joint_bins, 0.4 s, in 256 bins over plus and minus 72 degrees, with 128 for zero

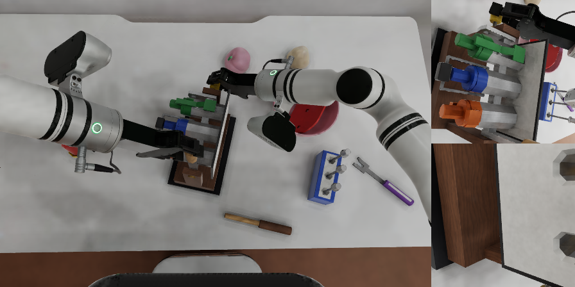R joints 44 107 -113 -49 85 42 201, 470 -20 115, 36 63 -69, 17 69 71, 20. L joints -41 -71 122 103 -100 -59 -46, 281 35 260, -1 -65 -76, -1 -76 65, 37. Camera 149 3 782, 27 -3 -96, -1 -100 3

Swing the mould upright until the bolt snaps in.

128 128 128 128 128 128 128 0 143 129 121 113 113 122 162 166
